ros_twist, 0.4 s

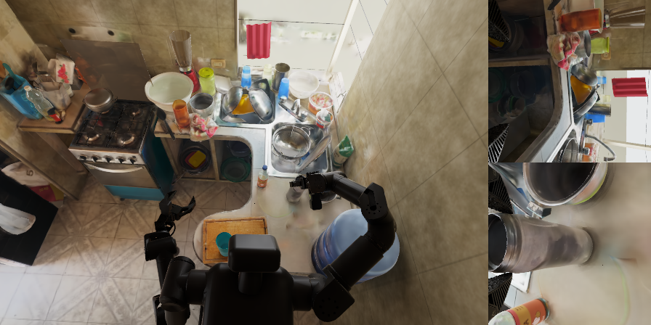R 569 -264 177, 46 9 -88, -20 98 0, 74. L 486 333 171, 93 -26 -27, -27 -96 1, 95. Camera -103 27 1383, 55 1 -84, 5 -100 2

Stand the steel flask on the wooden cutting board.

right_twist: {linear: {x: 0.000, y: 0.000, z: 0.031}, angular: {x: 0.00, y: 0.00, z: 0.00}}
right_gripper: {position: 0.033}
left_twist: {linear: {x: 0.000, y: 0.000, z: 0.000}, angular: {x: 0.00, y: 0.00, z: 0.00}}
left_gripper: {position: 0.095}
